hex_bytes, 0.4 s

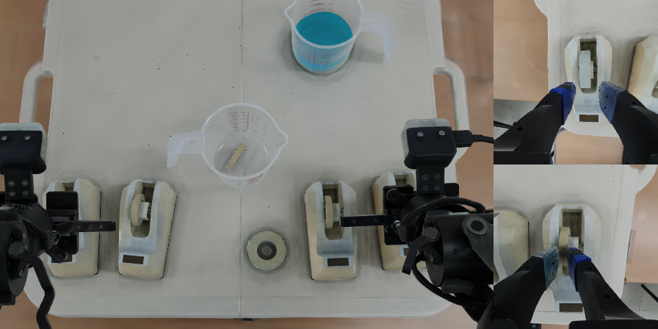R 160 666 155, -1 90 43, 100 -1 4, 7. L -231 630 140, -10 91 41, 99 10 2, 21. Camera 733, -3 96 29, 100 3 0

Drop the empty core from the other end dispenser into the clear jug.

82380D7D47F88107F1FFF8457F77847FF7F5800C43
